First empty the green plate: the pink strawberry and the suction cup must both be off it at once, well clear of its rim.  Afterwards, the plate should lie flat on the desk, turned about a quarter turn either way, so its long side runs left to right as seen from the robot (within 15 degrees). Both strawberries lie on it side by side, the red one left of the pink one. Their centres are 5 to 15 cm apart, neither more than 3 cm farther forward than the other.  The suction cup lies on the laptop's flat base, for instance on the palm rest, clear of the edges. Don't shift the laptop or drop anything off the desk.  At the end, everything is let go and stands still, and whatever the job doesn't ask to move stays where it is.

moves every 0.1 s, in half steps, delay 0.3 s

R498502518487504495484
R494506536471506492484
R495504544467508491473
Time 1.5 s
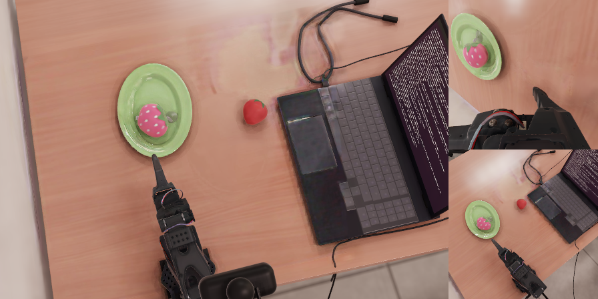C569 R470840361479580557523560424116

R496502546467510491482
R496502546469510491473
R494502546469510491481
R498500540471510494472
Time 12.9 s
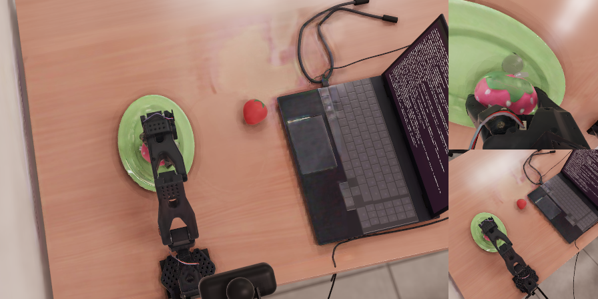C569 R469852380504598480568483428073

R503502503500502500460
R506474501510502502490
R508446502520504504490
R532450495518516504490
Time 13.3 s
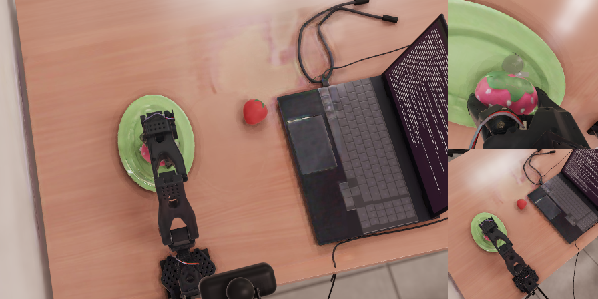C569 R469852380504598480568483428072

R555470483510526502490
R544482485506522501490
R546494485502520500490
R561500480500528500490
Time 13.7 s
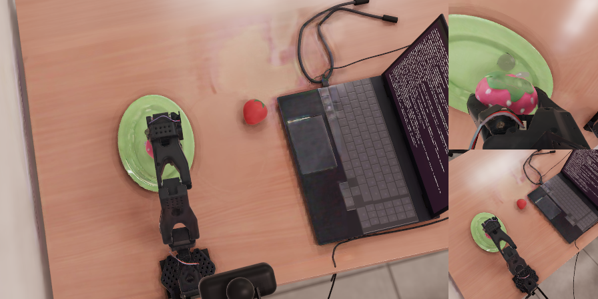C569 R474844379501599489562490422072

R548500484500524500490
R547498483500522500490
R559498480500526502490
R548500486500522500490
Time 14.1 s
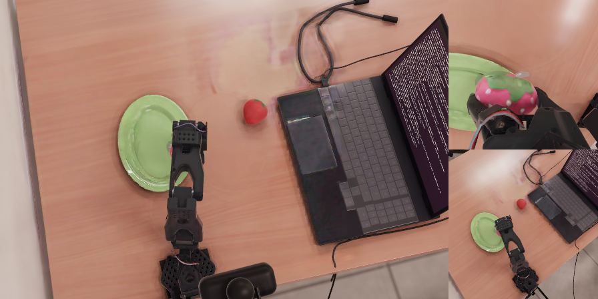C569 R484843375499599488547490412072

R548500486500522500490
R559498480500528502490
R548498484500522502490
R540508486497518503490
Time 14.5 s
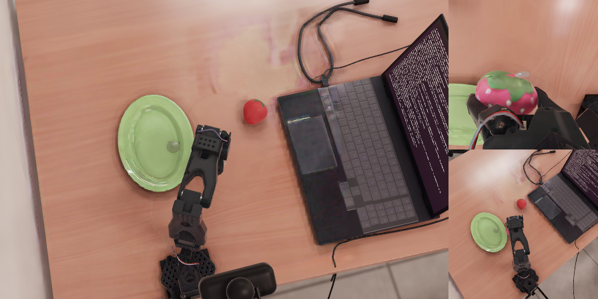C569 R495843372496599487532489406072

R542514486495520503490
R539514488497518503490
R524506495500510500490
R511514498498504502490
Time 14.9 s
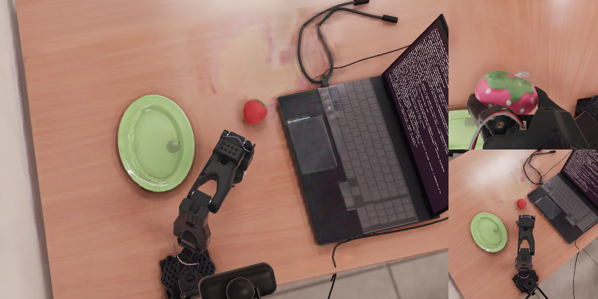C569 R505844368492599486516487402072

R508522500497502503490
R508520500497502503490
R508516502498502502490
R508514502
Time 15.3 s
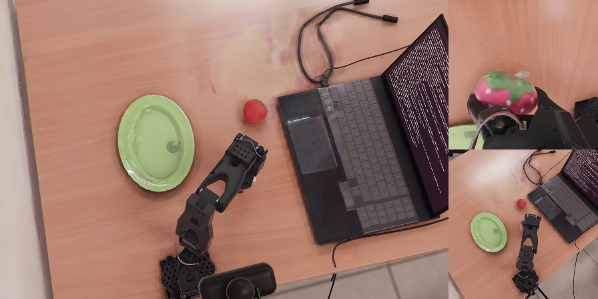C569 R508847366488598482510483402072

R506512501500502500490
R504512501
R503514503500500502490
R504512501
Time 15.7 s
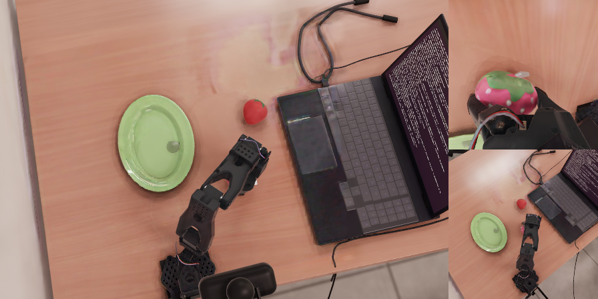C569 R509850366486597479510481402072

R505504503502500500523
R504502501500500500523
R504502501500500500520
R504500501502500498506
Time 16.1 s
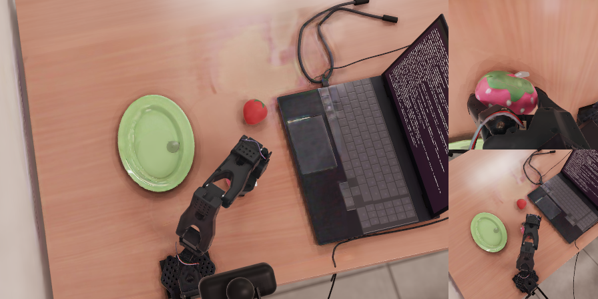C569 R509852366485596478510479403073

R504500501
hold
R504500501
R504500501
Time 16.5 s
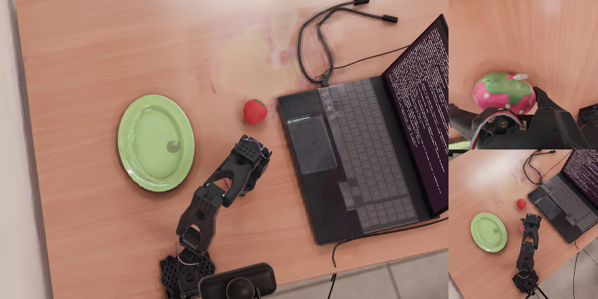C569 R509853366485596478510479403093

R504500501
hold
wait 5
R500474498507500495500
R501448494514500491500
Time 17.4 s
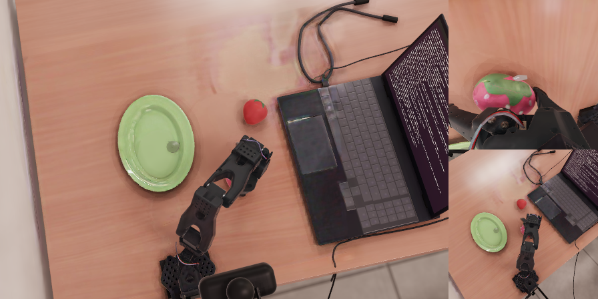C569 R509853366485597478510480403094

R476442505517500485493
R449444520517500485493
R436472531510498490483
R440498534505500495487
R440508534503500497492
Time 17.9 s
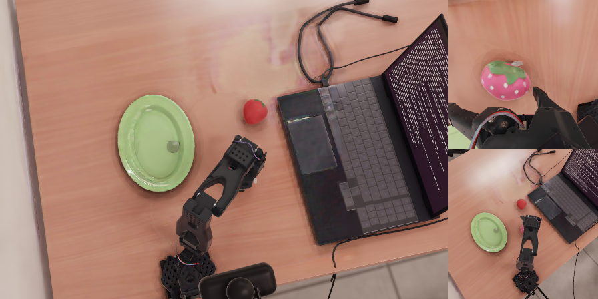C569 R507842368495599491508492401090

R439510536505500497487
R439508536505498497488
R441506538506498499492
R441508538506500499487
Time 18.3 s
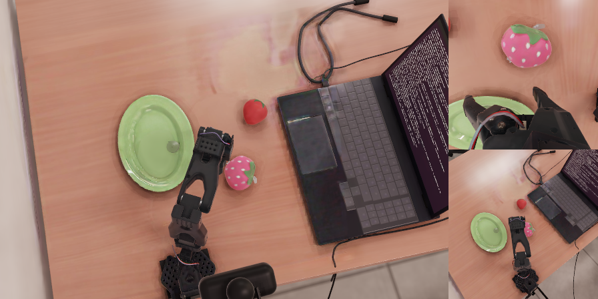C569 R494841374499600496508496400074

R443508535506500499488
R453508531506500501492
R464506525
R477516513
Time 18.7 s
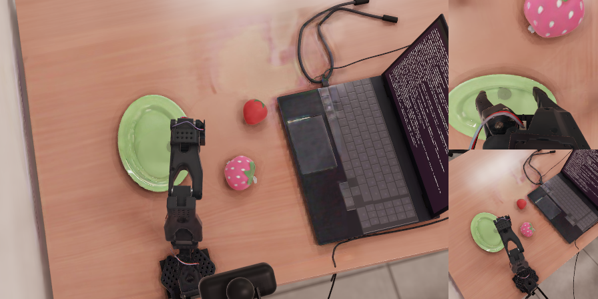C569 R482842382500600500508500400058

R487524505502500500500
R489524502
R490520500
R494518501
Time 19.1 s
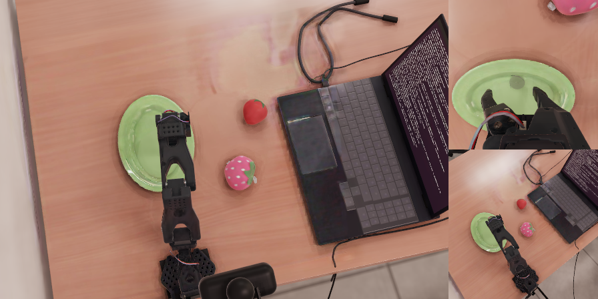C569 R476844387499600505508505400054

R494516501
R492516500
R492516500
R494514499
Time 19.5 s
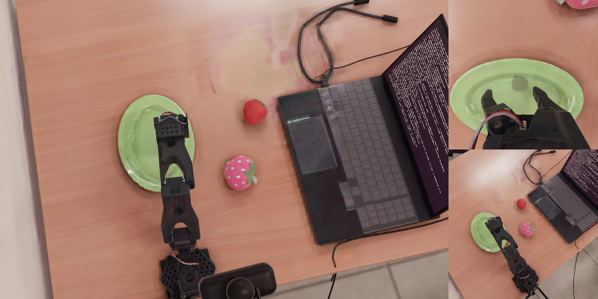C569 R475848388499600506508506400054

R495508497
R497504495
R497504497
hold
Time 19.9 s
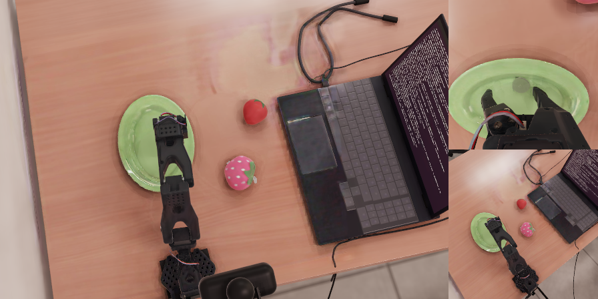C569 R474850388499600505508505400054

hold
R497502497
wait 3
R498504498
R498504498
R496504499
R498504500
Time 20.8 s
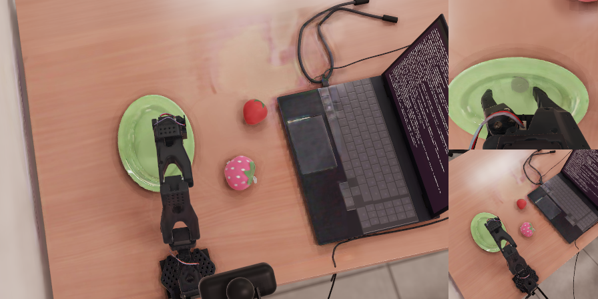C569 R474851388499600505508505400054

R500506500
R500506498
R500506498
R500506500
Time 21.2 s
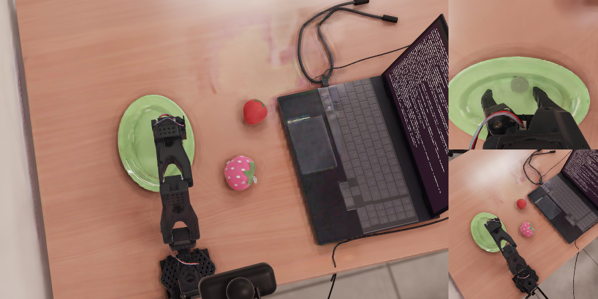C569 R473851388499600505508505400054

R500506500
R500504498
R500504498
R500506500
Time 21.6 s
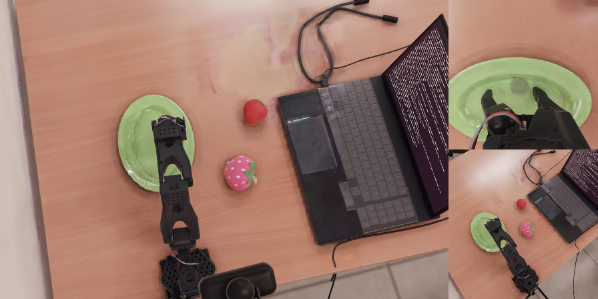C569 R473852388499600505508505400054

R500508498
R500508498
R501510496
R500500500500500500500
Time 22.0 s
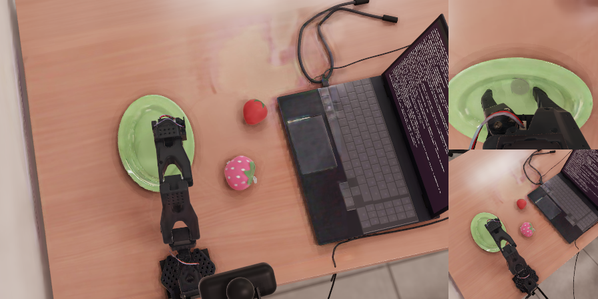C569 R473853388499600506508506400054

hold
hold
hold
R500502498498500500460
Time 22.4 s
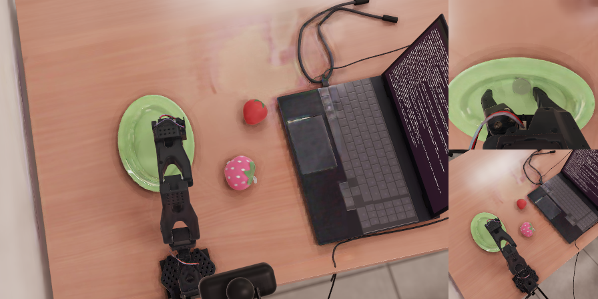C569 R473853389499600507508507401054

R500502498498500500460
R500502500500500500460
R500502500500500500477
R500502498498500500478
R500502498498500500478
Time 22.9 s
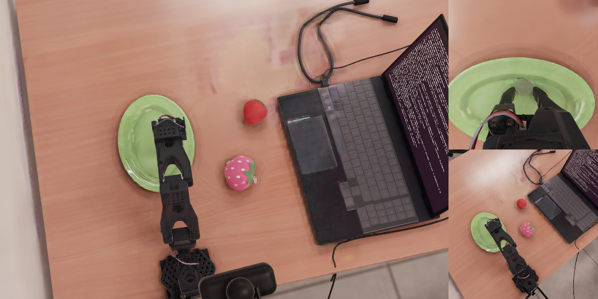C569 R473853389499600507508507401023

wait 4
R507476497502500500490
R511450496
R529424490508498500485
R547406492516496499500
R561436484513496497500
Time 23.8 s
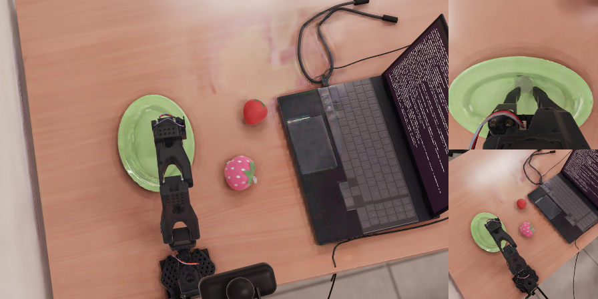C569 R473851388499600505508505400008

R500500500500500500500
R500500500500500500500
R511488498504494499500
R512484503508502500500
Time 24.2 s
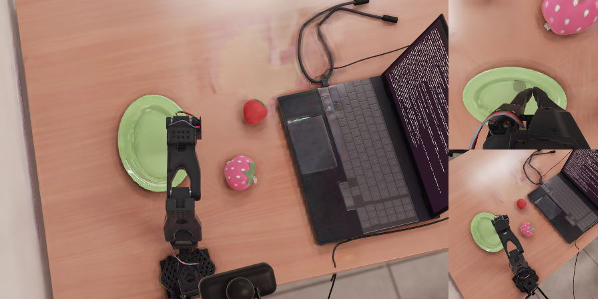C569 R481838385500600510510510401000

R502494502
R502496500
R502494502
R502494502
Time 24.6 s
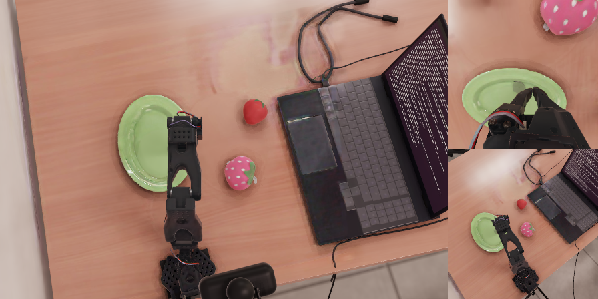C569 R482838385500599510510510401000

R502494502
R489504506500504502519
R474516507498510502519
R467524509496512501535
R471522510498510502524
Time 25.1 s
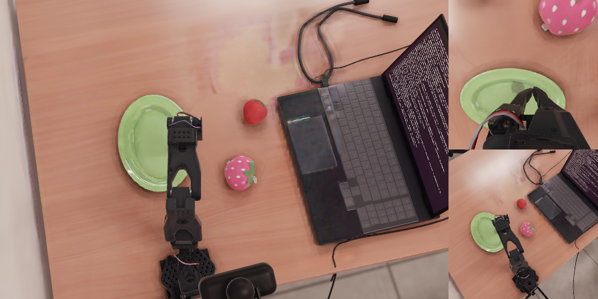C569 R482839385500600509510509401002

R480512508500506500514
R490510508502504500514
R492514509504502501512
R492512507504502501508
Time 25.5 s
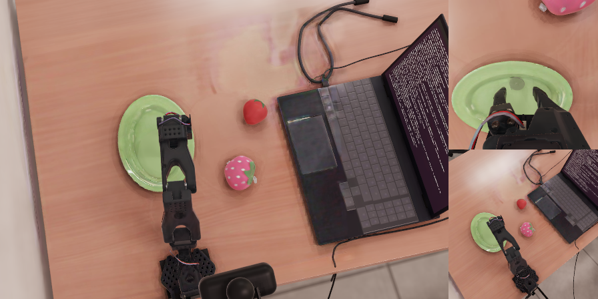C569 R476844385499600503503503400037

R493510505
R495510503
R495510503502502500500
R495510503
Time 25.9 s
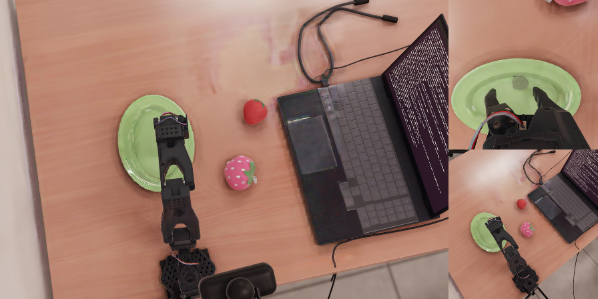C569 R475847387499600505501505400049

R495508503
R497502503
R499498504
R497498503
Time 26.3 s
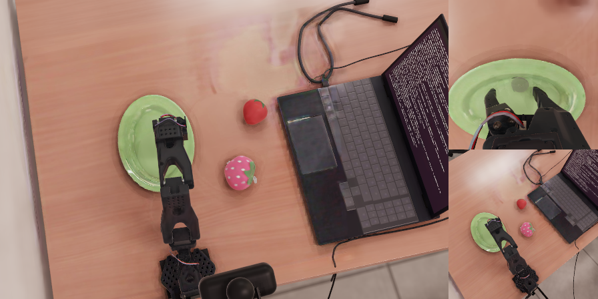C569 R474850387499600504500504400049

R498496502
R499496504
R499494504
R499494504
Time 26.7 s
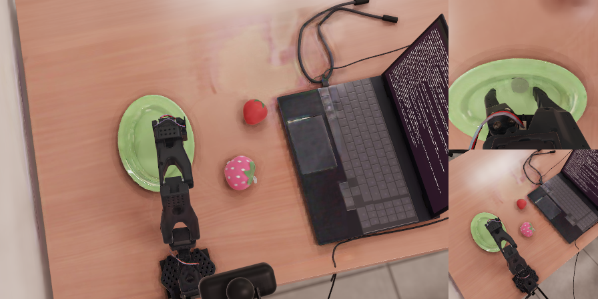C569 R474851387499600504500504400049

R499494504
R499494504
R499494506
R499496504
R499494504
R499494504
R499494504
R499494504
R499496504
R499496504
R499494504
R499494504
R499494504
R499494504
R499494506
R499494504
R499496504
R499496504
R497498503
R495500503500502500500
R498502502
hold
R500500502
R500502502
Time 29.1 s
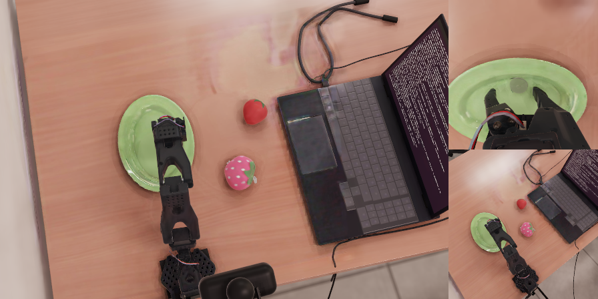C569 R474851386499600503499503400049

R499502504
R499502504
R500502502
R500502502
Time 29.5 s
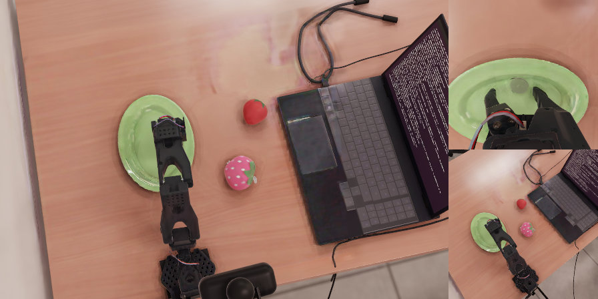C569 R473852387499600503499503400049

hold
R500502502
R500504502
hold
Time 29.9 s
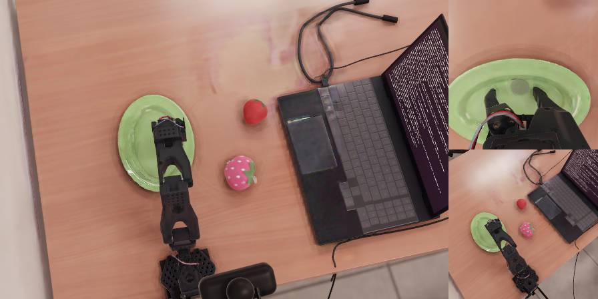C569 R473852387499600504499504400049

R500504502
R500500500
hold
hold
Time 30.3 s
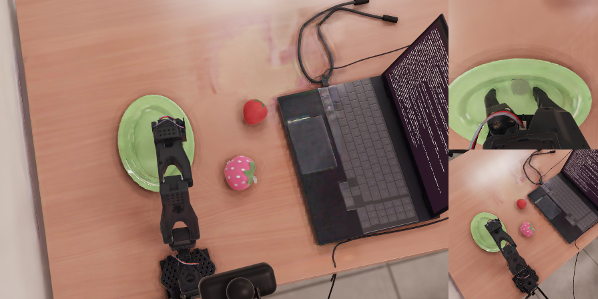C569 R473853387499600504499504400049

hold
R500502500498500500460
R500502500498500500460
R500502500500500500462
R500500500500500500478
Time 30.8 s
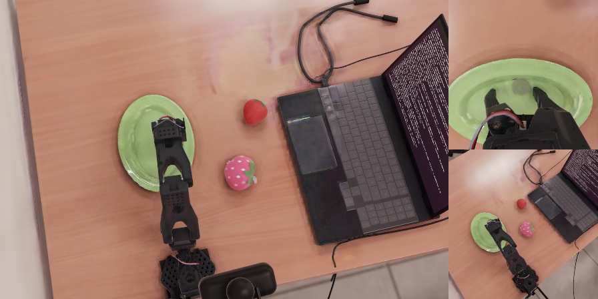C569 R473853387499600505499505400044

R500502498498500500478
R500502498498500500478
hold
hold
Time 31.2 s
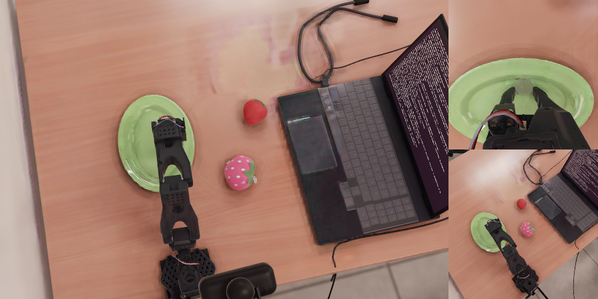C569 R473853388499600505499505400023

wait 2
R505476497502500500490
R511448496
R530422492510496500490
R546408494518496500490
R558436486515494497490
R565468483513490497490
R565480481509490494490
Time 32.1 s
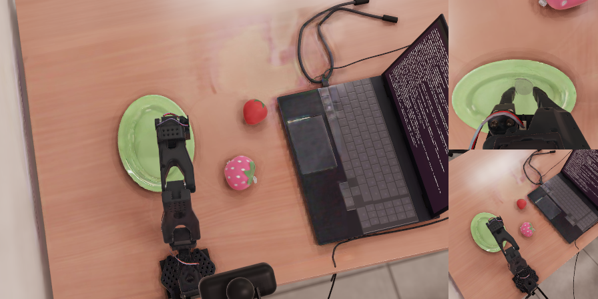C569 R477843385499600506500506400023

R565488481510490492490
R567494482510490492490
R568496480508490490490
R539494490508494493490
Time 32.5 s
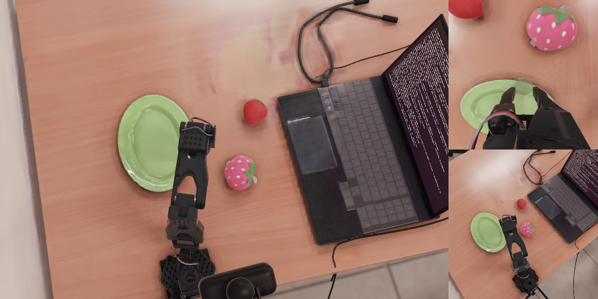C569 R490836381502599512508511401023

R541494488506496493490
R561494484507490487490
R572494481507490485490
R541494488506494491490
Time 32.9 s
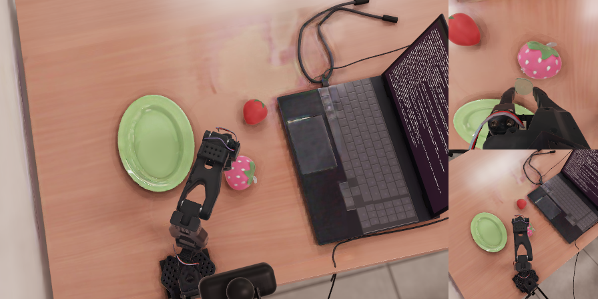C569 R502837377505599514515513402023

R541494488504496491490
R559496482503490486490
R572496479503492484490
R543494491504494489490
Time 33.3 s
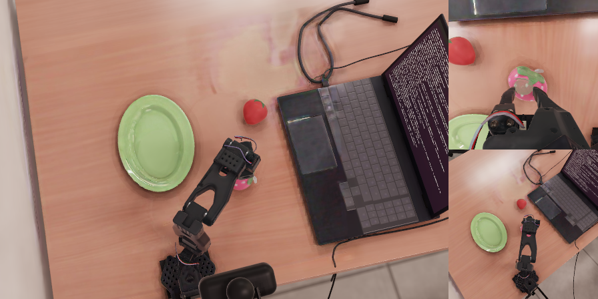C569 R513837374511598517522514403023

R543492491503494488490
R563492485501490486490
R574494479499492484490
R545492489503496488490
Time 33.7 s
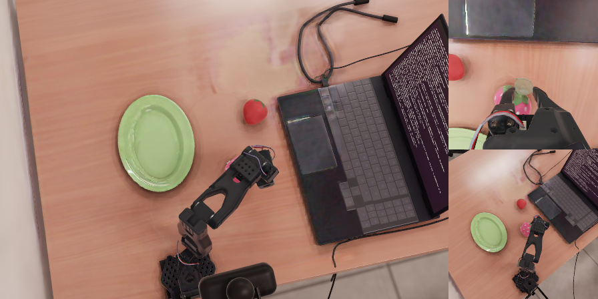C569 R523837370516597517529512405023

R543494489501496488490
R563498483499490485490
R566498479499492485490
R554506485499494487490
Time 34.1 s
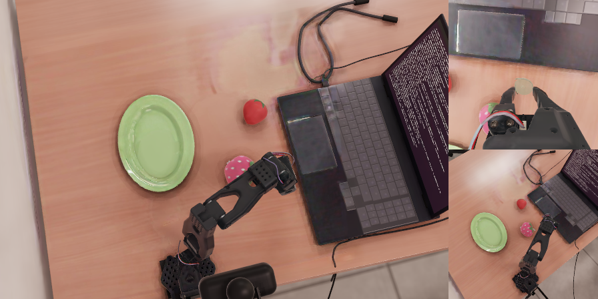C569 R534838366522596516535508407023

R548512488498496489490
R541512488500498492490
R528500494502498492490
R520502494501498494490
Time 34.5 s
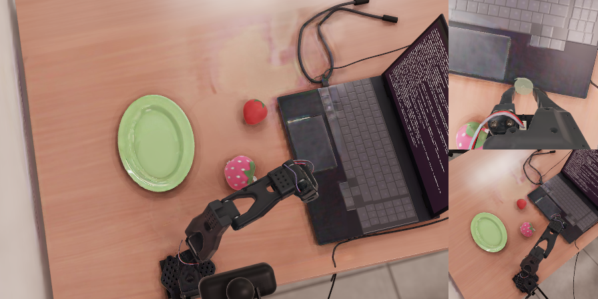C569 R545841363527595515540503409023

R520508494501500494490
R520510494
R517502497501500494490
R515500497501498494490
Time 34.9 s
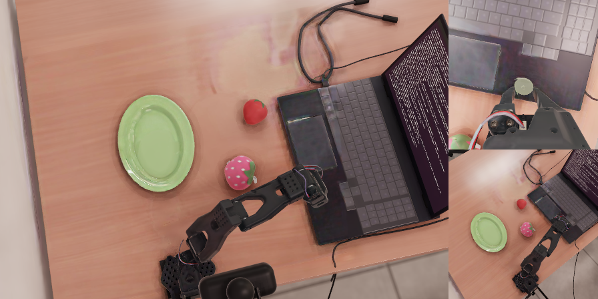C569 R549843362528595514542501409023

R515500497501498494490
R515502497
R515504497
R513500499
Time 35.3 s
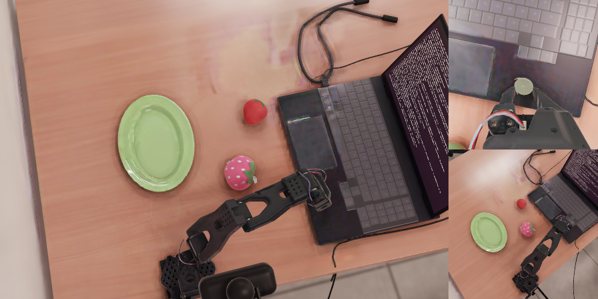C569 R551847361529595513542500409023

R508494500501500494520
R506494499501500496520
R507492497501500496516
R505492497
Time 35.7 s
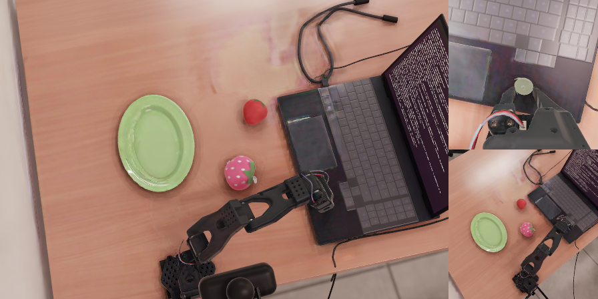C569 R553848361530594514542500409024

R506490499
R506490499
R506492499
R506492499
